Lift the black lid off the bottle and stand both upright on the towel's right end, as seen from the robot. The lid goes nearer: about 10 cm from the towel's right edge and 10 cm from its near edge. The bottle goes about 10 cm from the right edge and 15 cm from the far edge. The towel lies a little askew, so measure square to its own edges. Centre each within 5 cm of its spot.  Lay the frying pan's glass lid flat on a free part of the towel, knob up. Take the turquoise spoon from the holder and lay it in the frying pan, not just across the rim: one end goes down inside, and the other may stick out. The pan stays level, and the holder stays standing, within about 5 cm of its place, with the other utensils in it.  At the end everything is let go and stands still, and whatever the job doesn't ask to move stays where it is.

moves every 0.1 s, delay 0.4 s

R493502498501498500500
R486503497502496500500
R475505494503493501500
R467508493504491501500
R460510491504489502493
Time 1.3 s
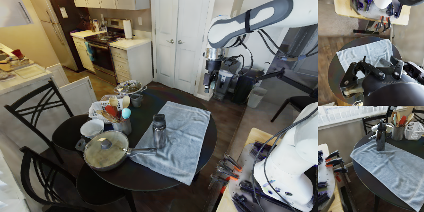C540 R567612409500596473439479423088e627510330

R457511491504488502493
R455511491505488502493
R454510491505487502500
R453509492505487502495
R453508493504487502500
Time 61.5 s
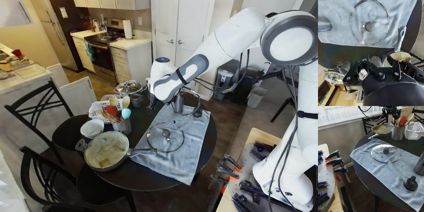C540 R482645409483598507468501405070e583528350

R445488512499494497500
R457494512500496498500
R459498512500497499500
R463500512
R464499512500498499500
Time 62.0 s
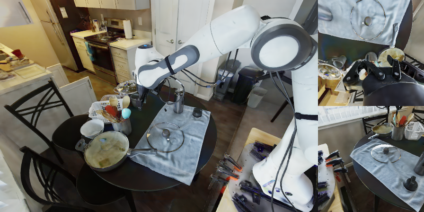C540 R468635408488599503477500403070e577533351

R471499511
R473500511
R476501511
R478501510
R480501510
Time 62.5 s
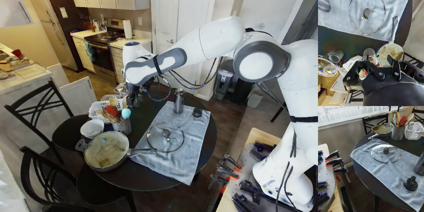C540 R457634408490599502480500402070e569542354

R482501510
R484500510
R484500510
R486500509
R488500509
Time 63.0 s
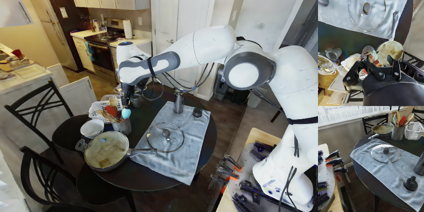C540 R451634409490599502481500402070e565549355

R491501509
R494501509
R496501509
R497500509
R497500508
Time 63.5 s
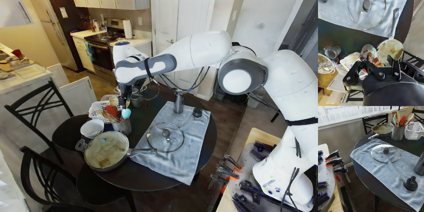C540 R447634409490599501482500402070e563553356

R497500506
R498500504
hold
hold
hold
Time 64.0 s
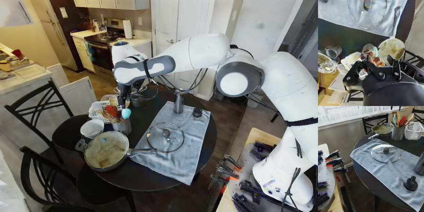C540 R447634410490599503480501402070e562555356

R501499498
R501499498
R502499499
R502499499
R502499499
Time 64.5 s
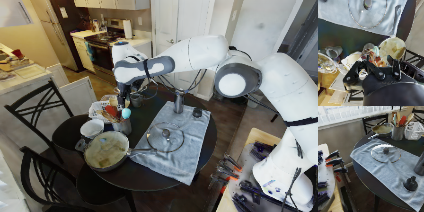C540 R446634411490599502480500402070e561557357

R502499499
R502499499
R500512499500501499500
R499525498500502499500
R497535498
R495540499
R493538500
R492528501
R492521501
R492516501
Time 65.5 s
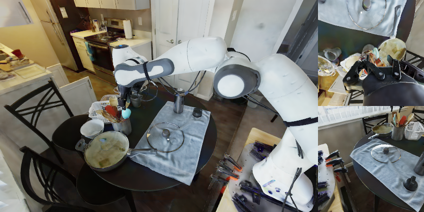C540 R447641410492600501478499402070e561559357

R492514501
R492514501
R492514502
R492514502
R492514502
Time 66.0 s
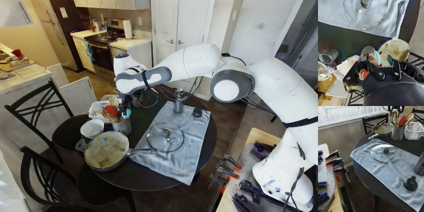C540 R446649410492600501478499402070e559562358

R492512502
R492509502
R492506503
R493504503
R493504503
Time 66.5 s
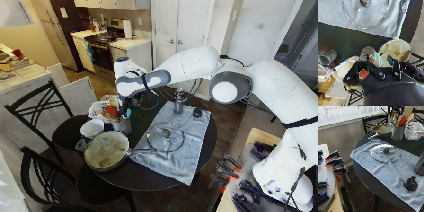C540 R446653410492600501478499402070e559564358

R494504502
R496503502
R498502502
R499500503
R500499502
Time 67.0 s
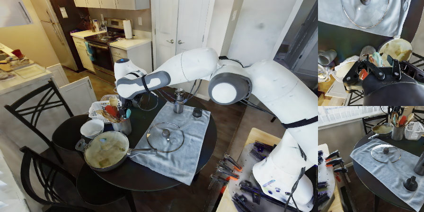C540 R445654410491600501478499402070e558565358

hold
hold
hold
hold
R501500499499500500460
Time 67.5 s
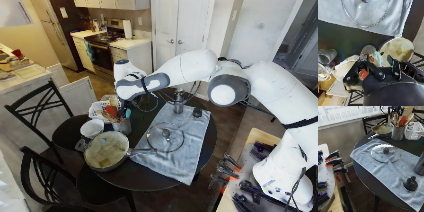C540 R444654411490599503478501402070e558566358

R501500499499500500460
R501500499499500500460
R501500499499500500460
R501500499499500500460
R501500499499500500466
R501500499499500500476
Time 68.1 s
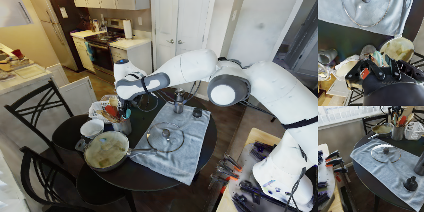C540 R444654411490599503478501402045e558566358

R501500499499500500486
R501500499499500500488
R501500499499500500488
R501500499500500500488
hold
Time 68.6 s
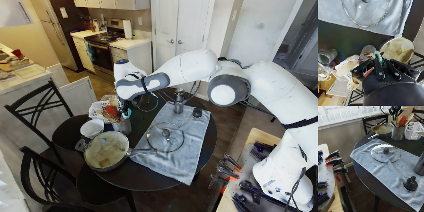C540 R444654411490599503478501402012e558565358

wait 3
R503494497
R506487494
R511475489
R517462484
R523447478
R529436472
R534430468
R537428465
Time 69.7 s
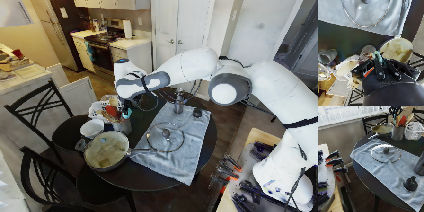C540 R445651410490599503478500402012e560561357

R540429463
R542430463
R542432463
R541434465
R537443468
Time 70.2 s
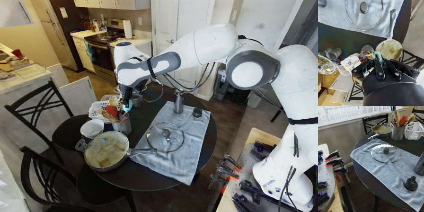C540 R452627403489599503478501402012e568543351

R532450472
R523469480
R515485486
R509496491
R506501494
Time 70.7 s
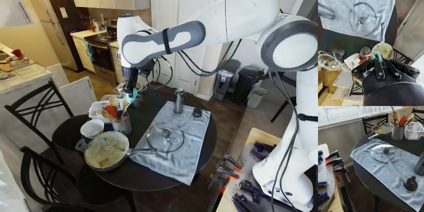C540 R463603393490599503478500402012e580528344

R504501495
R502498495
R501496496
R501496497
R501497498
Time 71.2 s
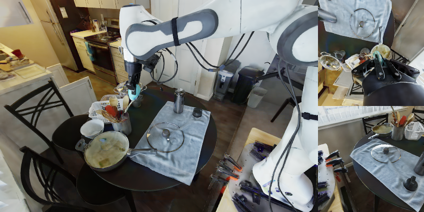C540 R467600390491600502478500402012e584524342

hold
hold
R498501502
R498501502
R498501502
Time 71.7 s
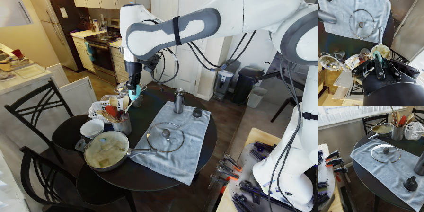C540 R468599389490600502478500402012e585523341

R498501502
R499501502
R499501502
R499501502
R499501502
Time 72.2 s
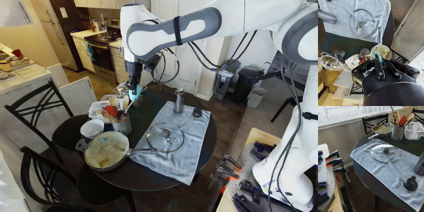C540 R467599389490599503478500402012e585523341

R496498491
R494495480
R490497467
R489498458501499501490
R489504456502498502490
R491511458503498503490
R493518462505498503490
R495523465505498504490
R495528469506497505490
R496531472507496506490
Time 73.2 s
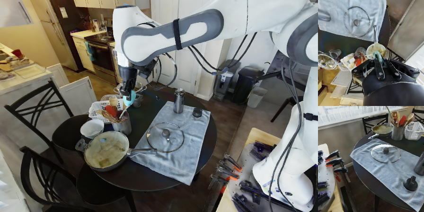C540 R461601375488599502480500402012e585523338

R497534477508495507490
R498536481508495508490
R499538485508494508490
R499539488508494508490
R498540492509494509490
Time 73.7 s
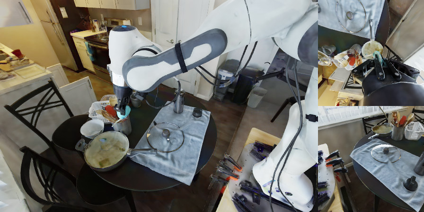C540 R456612362480598509484505401012e585522334

R496542495509494509490
R495545498509494509490
R494546500509494509490
R493546502509494510490
R493546503509493510490
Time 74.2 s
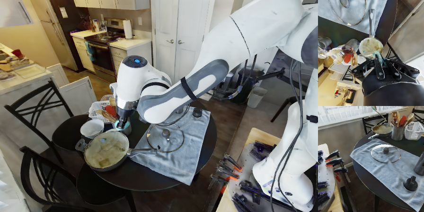C540 R454627357467593516490514401012e583523332

R492546504509493510490
R492546504509493510490
R490546504509494509490
R489546503509494508490
R487546503508495507490
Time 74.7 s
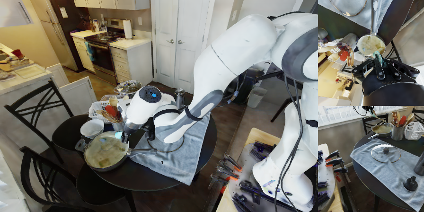C540 R452645357453585522496523403012e575529329

R485546503508495506490
R483546506507496506490
R482542508507497505490
R482532508506498504490
R483526507505499503490
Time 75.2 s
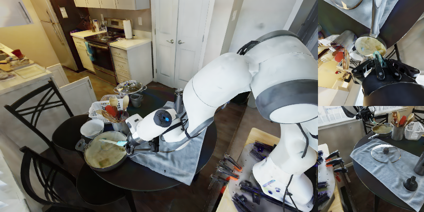C540 R452662356443579524500530405012e562542316

R484520507504499503490
R485517507503499503490
R487514507503499502490
R488511506503500502490
R488508506503500502490
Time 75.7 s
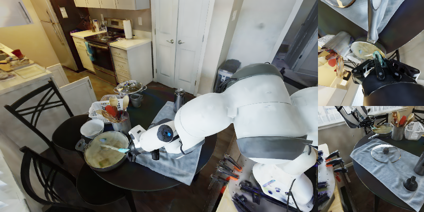C540 R450676357440576526501533406012e554557307

R489507505
R490508505
R490507505e495512501
R491507505e496511502
R491507504
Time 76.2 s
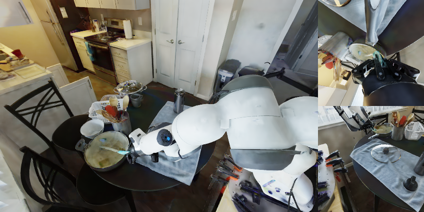C540 R449681357440575526502534406012e552563305

R492505503
R492503504
R492501505
R492500505
R492500505
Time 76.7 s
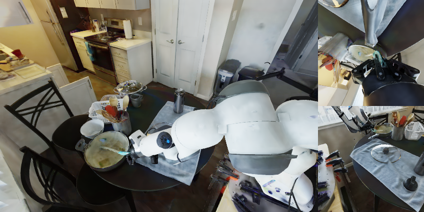C540 R449684357439575527500534406012e551566305

R493501504
R495502503
R497502502
R499501501
hold
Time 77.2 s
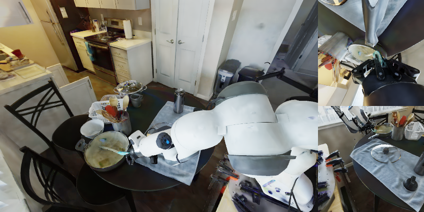C540 R447684358438574528501536407012e551566305

hold
hold
hold
R501500500500500499540
R501500500500500499540
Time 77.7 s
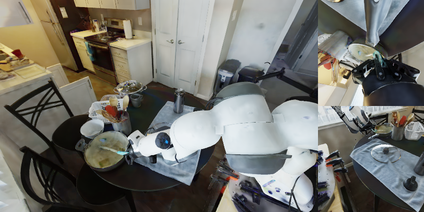C540 R446684358438574528501536407012e551567306

R501500500500500499540
R501500500500501499535
R501499500500500500525
R501499500499500500515
R501499500499500500505
hold
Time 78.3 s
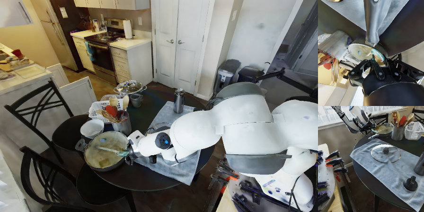C540 R446684358438574528501536407043e551567306

hold
R501498499
R501499499
hold
hold
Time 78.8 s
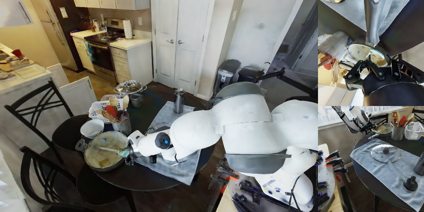C540 R446684359439574528501536407058e551567306

hold
R507491497
R512483494
R520467491499501499500
R527454488499501498500
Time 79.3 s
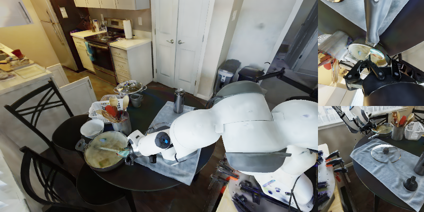C540 R446684359438574527501536407058e551566307

R530441487498503494531
R532434489496505491531
R531431491494507488527
R529430491491508487517
R526437494491507488507
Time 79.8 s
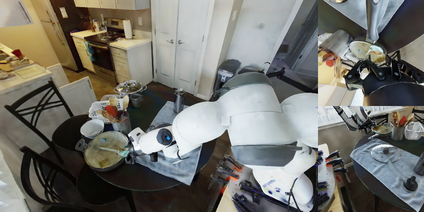C540 R449675356439575526502534406061e556556309

R523445497492505489500
R521469498495503492500
R518493497496503494500e517487506
R515512495497502495500
R512521494497502496500
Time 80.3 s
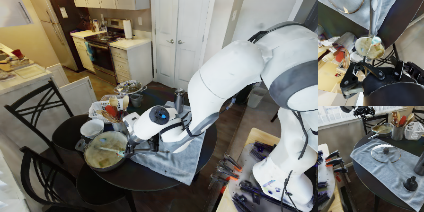C540 R454648354451584524498527404088e571532322

R510520495498502496500
R507517497499503497500
R504513498499502498500
R501509499
R500505502
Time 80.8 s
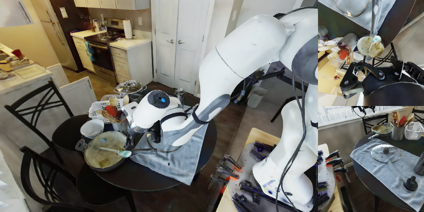C540 R457643354454586522499525403088e579525327

R499501503
R498498503
R498497501
R497498500
R497498499
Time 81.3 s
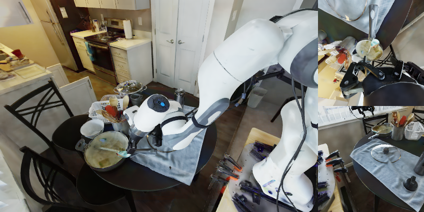C540 R459647353457587522498524403088e578526326

R497498499
R498498500
R498498500
hold
hold
hold
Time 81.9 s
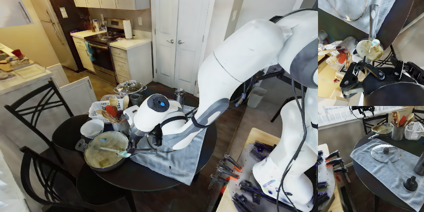C540 R459647353456587522498524403088e577526326

hold
hold
hold
hold
hold
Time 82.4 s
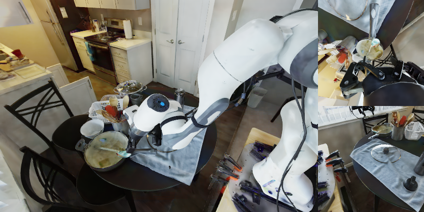C540 R458647353456587522498524403088e577526326

hold
hold
hold
hold
hold
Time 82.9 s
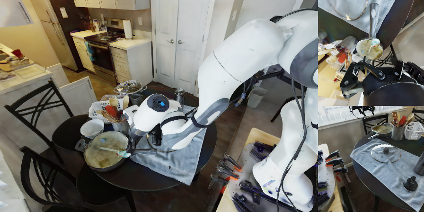C540 R458647353456587522498524403088e577526326

hold
hold
hold
hold
hold
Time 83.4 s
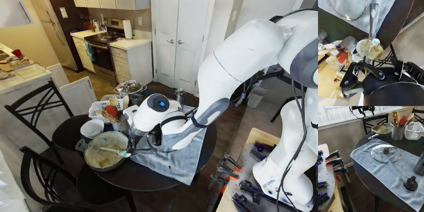C540 R458647353456587522498524403088e577526326

done
